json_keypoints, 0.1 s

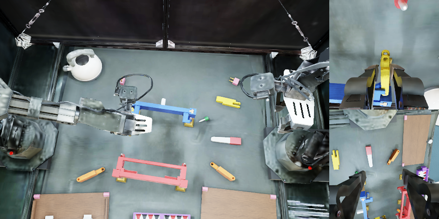R 32 -311 299, -22 6 -97, -97 11 23, 57. L 49 98 106, 27 -2 -96, 1 100 -2, 18. Camera -184 -12 924, 35 0 -94, 4 -100 1
{"right": {"points": [58.5, -318.2, 416.1, 69.2, -315.1, 290.5, -5.5, -306.7, 308.1]}, "left": {"points": [16.9, 100.6, 221.4, 49.2, 117.2, 105.4, 48.7, 79.1, 106.1]}}

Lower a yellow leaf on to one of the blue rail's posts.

{"right": {"points": [58.4, -318.3, 416.2, 69.6, -315.2, 290.5, -6.1, -306.7, 308.3]}, "left": {"points": [18.0, 91.8, 220.4, 48.7, 112.2, 104.6, 51.6, 74.4, 104.9]}}
